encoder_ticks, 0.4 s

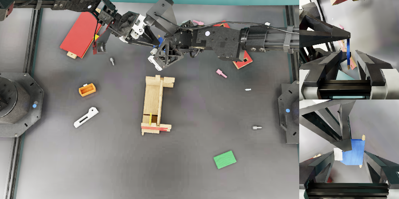R joints -16 15 15 -18 33 36, 171 -3 88, 29 40 -87, 77 -63 -4, 47. L joints 43 20 24 98 -54 41, 183 26 92, -34 -80 -49, 28 41 -87, 21. Camera -173 14 812, 25 2 -97, 3 -100 -1
1864,2218,2215,1847,2426,2457,47,2532,2279,2324,3157,1439,2514,21

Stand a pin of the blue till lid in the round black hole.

1864,2218,2215,1847,2426,2457,3,2530,2282,2322,3155,1440,2517,19
